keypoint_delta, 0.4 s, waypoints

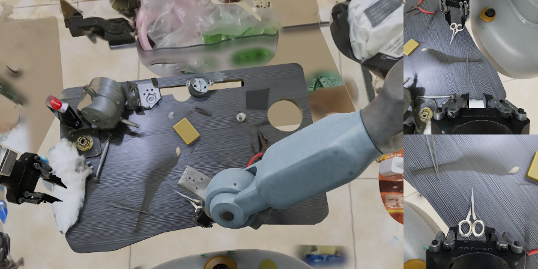R 6 1106 159, -16 98 9, 49 0 87, 46. L -273 965 165, 41 90 -11, -26 0 -97, 25. Camera 1126, 0 96 28, 100 0 0

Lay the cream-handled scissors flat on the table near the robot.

R500506500493500489507500511 L500500500499500496501500504
